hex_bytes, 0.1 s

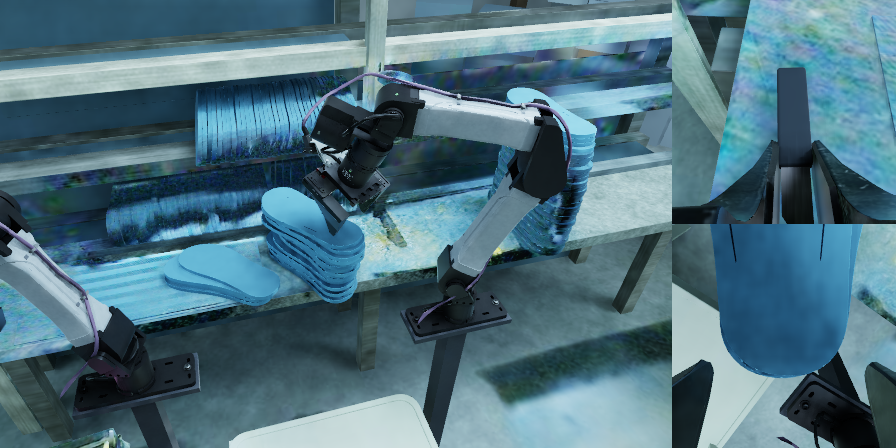R 21 558 752, -35 88 33, 65 -2 76, 85. L -716 755 690, -36 23 90, 93 2 37, 17. Camera 780, 0 61 79, 100 0 0

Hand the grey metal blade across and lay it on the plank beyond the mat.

8008008008008008000078077FF803800800800FFF
